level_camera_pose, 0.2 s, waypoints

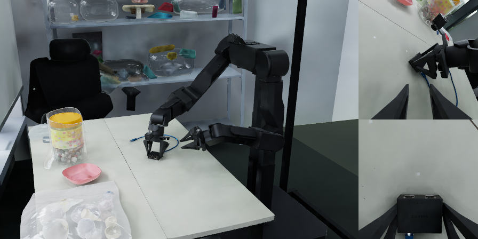R -113 772 1640, -13 94 -32, -92 0 39, 60. L 17 698 1597, -91 38 16, -16 -68 72, 30. Camera 787, 0 34 94, 100 0 0
R472693660487594468408500539060 L504675649409538516484432572030

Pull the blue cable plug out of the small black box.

R472692659486593467408500539045 L504675649409539516484432572029
